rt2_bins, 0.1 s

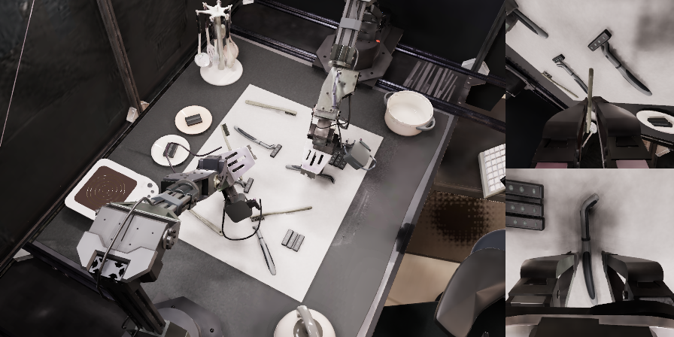R -62 -54 16, 0 0 -100, -11 99 0, 23. L 95 59 90, 16 -70 -70, 63 61 -47, 3. Camera -244 589 989, 27 -49 -83, -88 -48 0

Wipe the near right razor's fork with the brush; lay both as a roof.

0 128 128 128 128 128 128 149 131 132 128 132 124 125 255
